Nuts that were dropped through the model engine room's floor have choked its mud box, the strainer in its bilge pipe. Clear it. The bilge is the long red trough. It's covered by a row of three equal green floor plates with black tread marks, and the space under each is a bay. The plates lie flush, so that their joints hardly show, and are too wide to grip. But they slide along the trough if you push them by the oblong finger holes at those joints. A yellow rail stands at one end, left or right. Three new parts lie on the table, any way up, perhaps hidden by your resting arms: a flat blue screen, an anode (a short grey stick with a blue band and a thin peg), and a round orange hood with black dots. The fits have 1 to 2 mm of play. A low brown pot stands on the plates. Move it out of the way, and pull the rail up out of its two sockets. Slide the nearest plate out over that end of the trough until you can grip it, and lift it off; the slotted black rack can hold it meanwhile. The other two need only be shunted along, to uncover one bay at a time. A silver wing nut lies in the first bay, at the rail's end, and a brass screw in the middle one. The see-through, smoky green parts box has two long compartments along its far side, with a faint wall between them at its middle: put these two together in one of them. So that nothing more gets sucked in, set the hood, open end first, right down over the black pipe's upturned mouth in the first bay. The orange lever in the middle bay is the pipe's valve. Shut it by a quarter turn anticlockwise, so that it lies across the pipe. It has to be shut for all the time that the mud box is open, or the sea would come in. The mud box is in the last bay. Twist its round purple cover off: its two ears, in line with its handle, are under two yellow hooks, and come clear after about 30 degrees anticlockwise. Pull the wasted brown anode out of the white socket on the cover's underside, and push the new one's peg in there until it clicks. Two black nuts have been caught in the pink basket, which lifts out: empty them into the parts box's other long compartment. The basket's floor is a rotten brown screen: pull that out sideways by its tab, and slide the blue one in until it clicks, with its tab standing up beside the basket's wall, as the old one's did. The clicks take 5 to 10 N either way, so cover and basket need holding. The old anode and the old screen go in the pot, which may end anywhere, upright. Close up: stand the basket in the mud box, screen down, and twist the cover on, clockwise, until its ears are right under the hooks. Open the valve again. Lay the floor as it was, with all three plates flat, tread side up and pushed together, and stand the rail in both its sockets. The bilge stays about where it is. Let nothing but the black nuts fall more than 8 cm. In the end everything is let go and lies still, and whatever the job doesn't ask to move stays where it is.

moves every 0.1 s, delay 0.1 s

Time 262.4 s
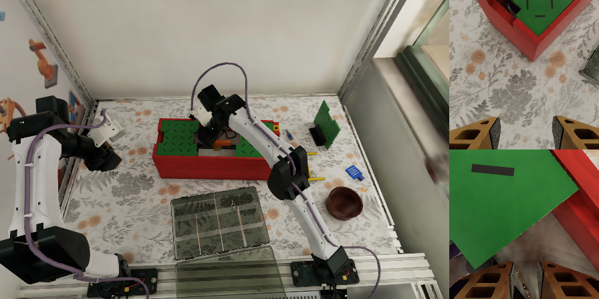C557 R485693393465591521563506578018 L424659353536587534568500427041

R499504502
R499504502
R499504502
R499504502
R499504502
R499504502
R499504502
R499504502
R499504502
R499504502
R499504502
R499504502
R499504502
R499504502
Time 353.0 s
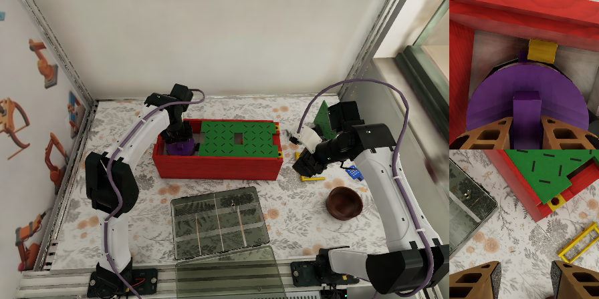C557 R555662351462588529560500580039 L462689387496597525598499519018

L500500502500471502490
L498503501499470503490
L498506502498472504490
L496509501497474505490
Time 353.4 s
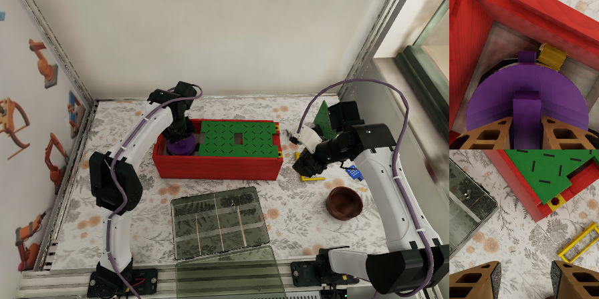C557 R555662351462588529560500580039 L462686387491597523588497547018

L496510500498479505490
L496509501498483505490
L496508501499489505490
L497508502499493505490
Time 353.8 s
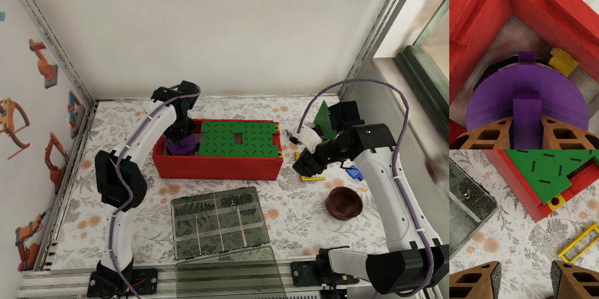C557 R555662351462588529560500580039 L462686387488597521579497561018

L497509502499496505490
L497509503499497505490
L497509503499498506490
L497509503499498506490
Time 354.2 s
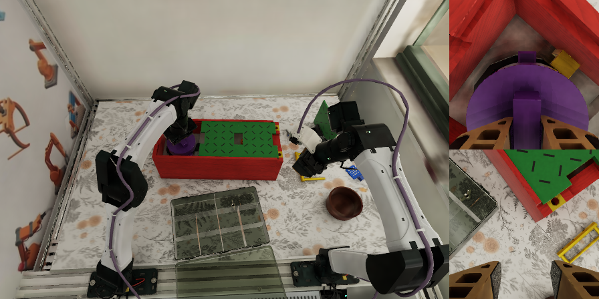C557 R555662351462588529560500580039 L462686387488597521578497562018

L497509503499498506490
L497509503499498506490
L497509503499498506490
L497509503499499506490
L497509503499499506490
L497509503499499505490
L497509503499499505490
L497509503498499506490
L497509502498499506490
L497509503499499506490
L497509503499499505490
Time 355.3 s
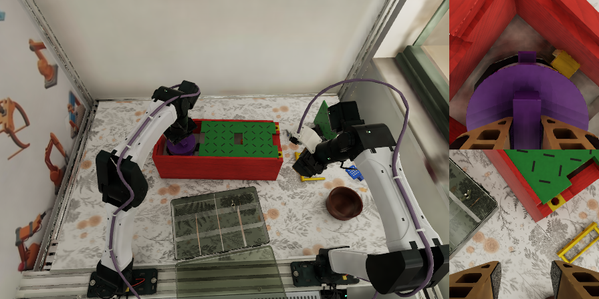C557 R555662351462588529560500580039 L462686387487597520578497563018

L498509503499499505490
L497506503499499505490
L497503502499499505490
L498495503501499505490
L498487503502499504490
L497480503503499504490
L497476502503498504490
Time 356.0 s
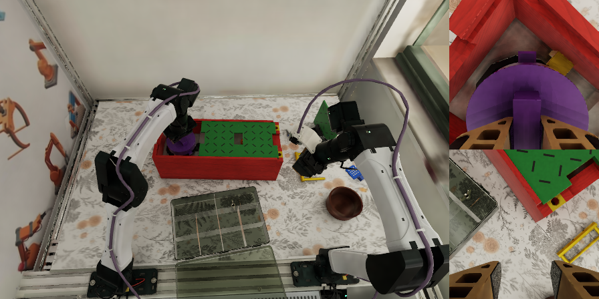C557 R555662351462588529560500580039 L463682388488597523578494563018

L497476501503499504490
L495480498501498505490
L494491497499498506490
L494499497497498507490
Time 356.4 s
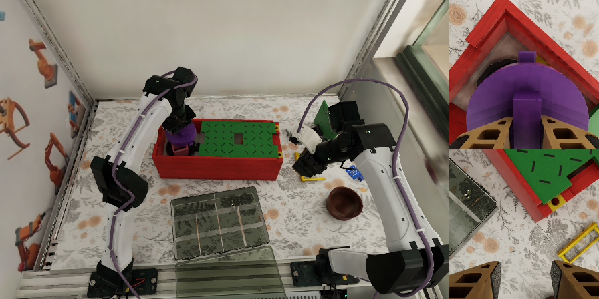C557 R555662351462588529560500580039 L463671389491595530577488562018

L495507498496499507490
L495511499496499507490
L495513499496499507490
L496512500497499506490
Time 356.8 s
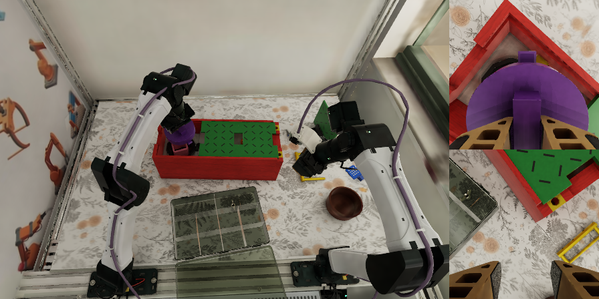C557 R555662351462588529560500580039 L463669388491595530577488562018

L496512501497499506490
L496512501497499506490
L496512501497499506490
L497511501497499506490
L497511501497499506490
L497510501498499505490
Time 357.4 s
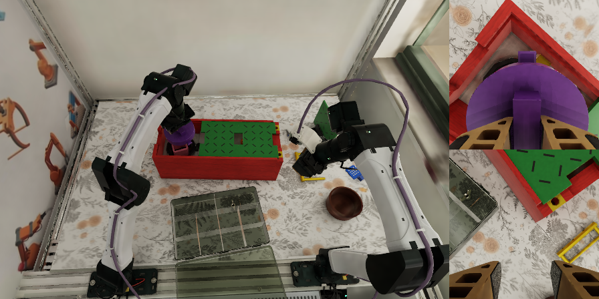C557 R555662351462588529560500580039 L462670388490595528577490562018

L497506500499499505490
L497505500499499504490
L497505500499499504490
L497505500499499504490
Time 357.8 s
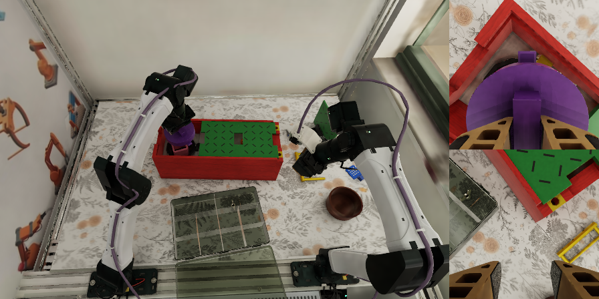C557 R555662351462588529560500580039 L462671388489595528578491563018

L497505500499499504490
L497505500499499504490
L497505500499499504490
L497505500499499504490
L498505500499499503490
L499505501
L499503501
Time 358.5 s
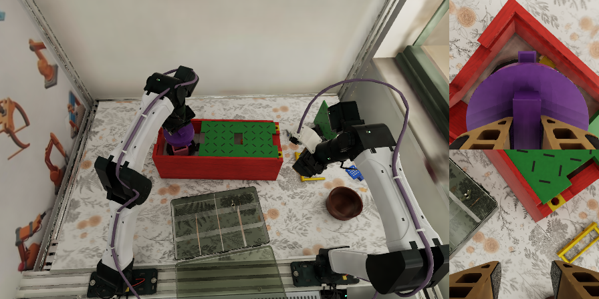C557 R555662351462588529560500580039 L462672388486595527577493563018

L499502501
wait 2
L501498500501501499490
L502496498502502497490
L504490495503505494490
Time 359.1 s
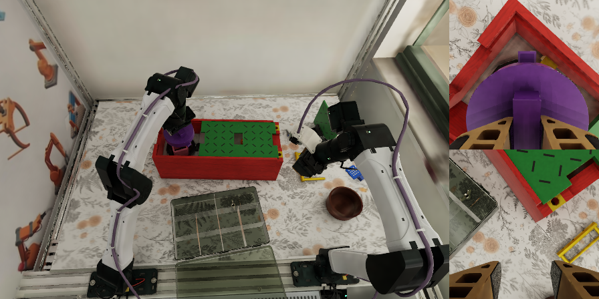C557 R555662351462588529560500580039 L462673387486596525577495563018

L506481492506508489490
L511463492512513482490
L514452492515516477490
L517451493518519476490
